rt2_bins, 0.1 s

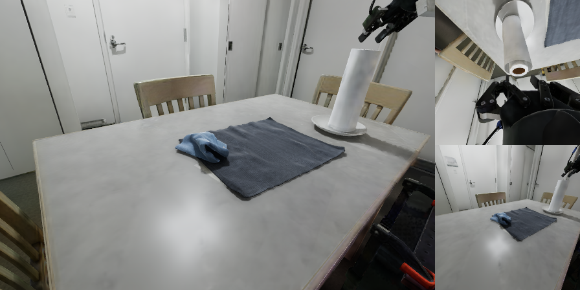R 456 -347 324, 56 -31 -77, 46 89 -1, 62. Camera 188 516 310, 67 -58 -46, -64 -77 5

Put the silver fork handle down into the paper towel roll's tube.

0 125 130 141 128 128 128 77
